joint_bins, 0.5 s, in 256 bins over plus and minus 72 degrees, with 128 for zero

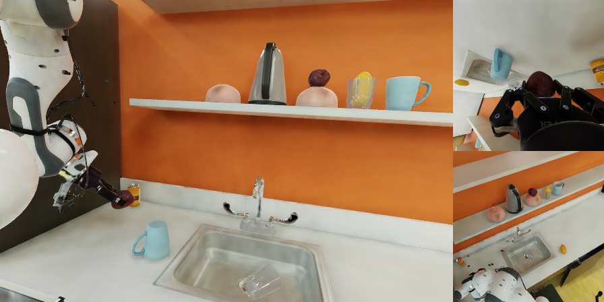R joints 26 24 8 -124 -73 127 129, 546 201 254, 51 -51 -69, 66 75 -7, 72. Camera -90 -349 576, 95 25 -16, 27 -96 5

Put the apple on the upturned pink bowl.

118 107 127 134 151 119 83 94
